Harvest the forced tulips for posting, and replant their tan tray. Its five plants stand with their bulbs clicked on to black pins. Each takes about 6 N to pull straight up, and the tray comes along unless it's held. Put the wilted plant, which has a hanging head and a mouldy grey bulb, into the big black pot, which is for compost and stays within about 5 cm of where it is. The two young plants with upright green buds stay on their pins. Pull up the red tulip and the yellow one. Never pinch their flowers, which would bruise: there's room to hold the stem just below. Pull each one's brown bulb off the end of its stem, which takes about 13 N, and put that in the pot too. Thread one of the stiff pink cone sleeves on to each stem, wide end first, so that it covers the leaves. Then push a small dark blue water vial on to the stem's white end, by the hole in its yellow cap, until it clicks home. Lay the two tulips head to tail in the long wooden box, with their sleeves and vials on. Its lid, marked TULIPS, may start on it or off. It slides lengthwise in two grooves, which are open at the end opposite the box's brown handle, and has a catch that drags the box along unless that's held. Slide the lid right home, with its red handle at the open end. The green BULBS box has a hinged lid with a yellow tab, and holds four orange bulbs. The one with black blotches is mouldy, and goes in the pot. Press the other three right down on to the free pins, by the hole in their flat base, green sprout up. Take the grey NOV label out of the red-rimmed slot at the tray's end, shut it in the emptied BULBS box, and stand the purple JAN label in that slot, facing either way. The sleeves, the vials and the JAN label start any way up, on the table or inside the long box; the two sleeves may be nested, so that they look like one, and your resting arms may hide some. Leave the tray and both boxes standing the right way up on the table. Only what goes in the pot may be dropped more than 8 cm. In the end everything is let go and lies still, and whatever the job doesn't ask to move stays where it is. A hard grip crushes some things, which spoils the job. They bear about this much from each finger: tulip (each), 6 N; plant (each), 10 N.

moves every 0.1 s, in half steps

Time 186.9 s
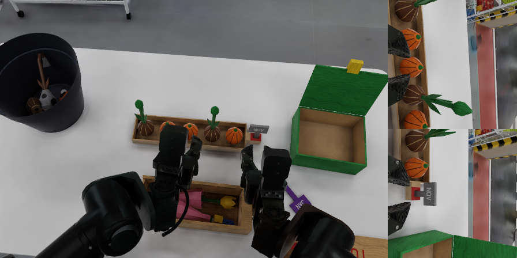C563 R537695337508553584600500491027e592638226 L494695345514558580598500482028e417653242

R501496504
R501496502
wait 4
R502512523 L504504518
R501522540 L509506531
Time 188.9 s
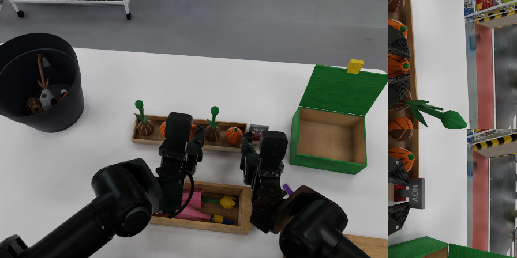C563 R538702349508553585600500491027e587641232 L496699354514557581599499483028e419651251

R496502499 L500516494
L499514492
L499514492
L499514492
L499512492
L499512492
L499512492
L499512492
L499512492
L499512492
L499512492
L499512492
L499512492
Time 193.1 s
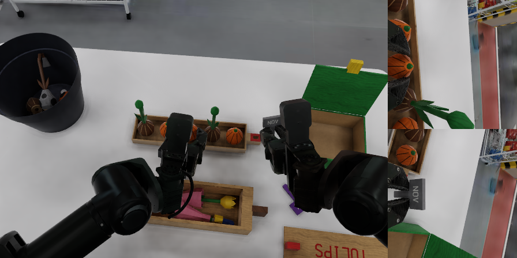C563 R546686346494572569598489519011e601623240 L496701353514560579598500482038e418650252

R587446506461452473490 L503476508
R587456506461452473490 L503460508e491492516
R584474503459452474490 L495452474502504499500e467494497
R585482502459452472490 L485454439503510501500
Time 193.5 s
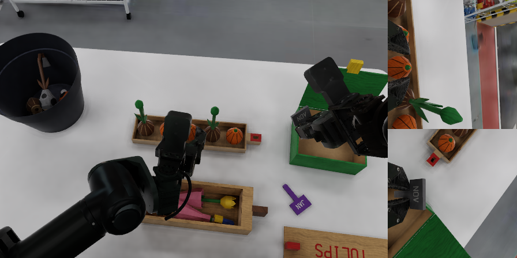C563 R562680345488590541581485557011e604604253 L495696349515560579598501480038e412648253

R582500497456448471490 L474444418498536501500
R590510492453444468490e471410569 L460424423496558501500
R604516487448440465490e460420569 L446406436499564503500
R613518484445436462490e446438571 L454404434497564503500
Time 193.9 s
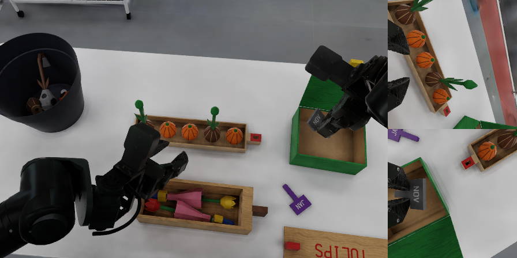C563 R574683343493599511554495584011e600592264 L487684330544565561582499442038e387635251

R589510488462458471490e459462548 L452406434499564504495e389388503
R553500494483484482490e480482522 L452408434499566504495e405382495
R513498502496498495490 L470442468501536504500
L489472506506506500500
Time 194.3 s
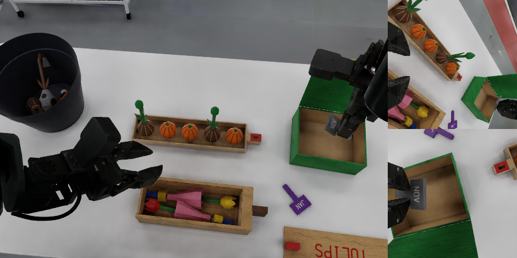C563 R583684342503600498543500590011e595588269 L479672320560568542557499418034e371617251

L505490502
L503492501
L505490502
L506490504
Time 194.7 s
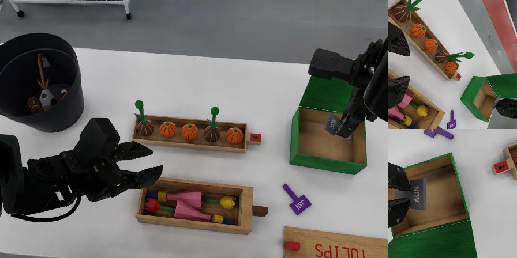C563 R583684342503600498543500590011e595588270 L479672320561567542557499418034e371617251

L503492503
L503494503
hold
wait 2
R500530500
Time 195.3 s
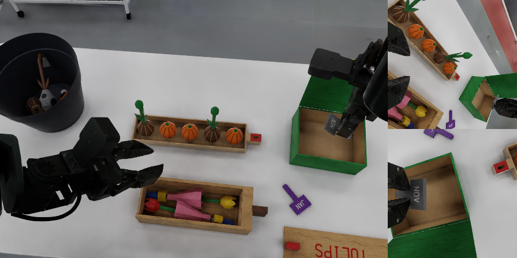C563 R583684343503600499543500590011e595588270 L479671320561567543557500418034e371617251

R500558500
R500556494
R498546494
R500542500
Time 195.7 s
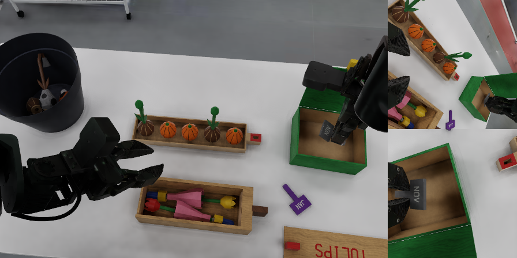C563 R583695342503600499543500590011e593593271 L479671320561567543557500418034e371617251

R499540496
R499532498
R497526499
R497520499
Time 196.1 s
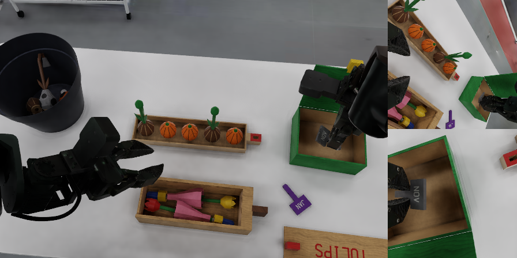C563 R583701342503600498543500590011e591597271 L479671320561567543557500418034e371617251

R499516498
R498514501
R498516501
R497516499
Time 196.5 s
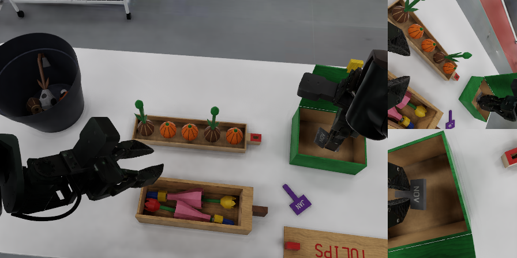C563 R583704342503600498543500590011e590598272 L479671320561567543557500418034e371617251

R499514498
R500510500
R498504501
hold
